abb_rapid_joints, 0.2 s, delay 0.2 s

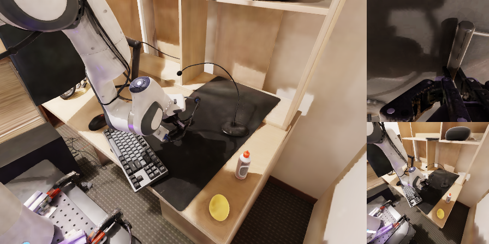R joints -1 35 -9 -133 -18 201 21, 621 -58 28, 52 -3 -85, 16 98 6, 13. Camera 89 -464 619, 61 45 -65, 58 -81 -1
MoveAbsJ [-0.7,35.2,-8.8,-132.6,-17.9,201.0,20.8], vmax, fine, tool0;
g_MoveTo 13.4;

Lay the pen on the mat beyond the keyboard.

MoveAbsJ [1.8,38.5,-10.4,-130.4,-14.5,203.6,20.3], vmax, fine, tool0;
g_MoveTo 0.3;
